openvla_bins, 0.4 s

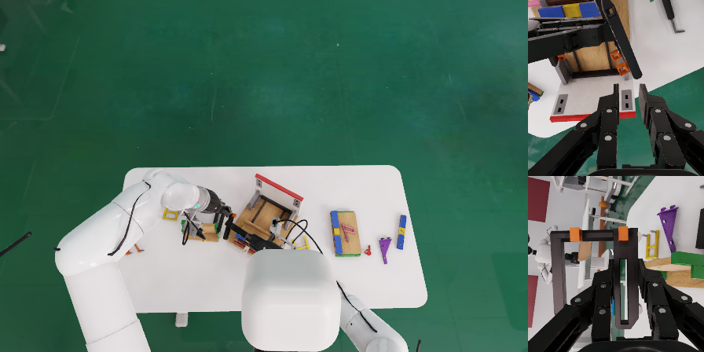R -119 173 1284, -77 -44 47, 30 40 87, 23. L -129 104 1203, 21 18 96, -80 -53 27, 20. Camera 1393, 1 -47 -88

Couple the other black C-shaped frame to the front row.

128 121 126 113 115 165 0 129 122 125 127 133 98 51
